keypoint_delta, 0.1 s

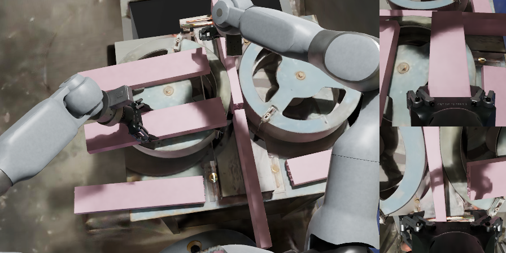R 98 1069 644, -4 94 34, -100 -1 -8, 101. L -100 1085 366, 52 85 8, 20 -3 -98, 83. Camera 1255, 0 95 32, 100 0 0

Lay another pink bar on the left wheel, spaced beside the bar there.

R510509499504498507496502498 L501497501492502541508498462
